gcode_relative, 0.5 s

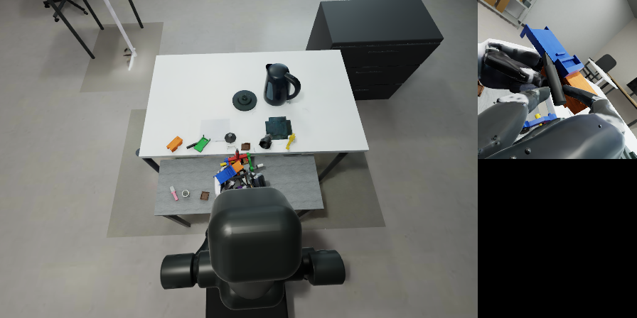R 359 23 155, 46 88 -8, 69 -29 67, 13, tips -2 102 165, -2 140 179, -10 98 117, -31 99 119, -48 100 120. L 392 59 149, 51 -80 33, 78 59 22, 40, tips -7 108 159, -6 171 168, 8 110 110, 33 113 109, 41 114 111. Camera 40 24 1092, 40 1 -92, -2 -100 -2

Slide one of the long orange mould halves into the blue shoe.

T1 G91 G1 X-0.6 Y0.9 Z-0.7 A-0.1 B0.0 C-0.2 S0.0
T2 G91 G1 X-8.7 Y10.6 Z-0.6 A-0.2 B0.2 C0.2 S0.0
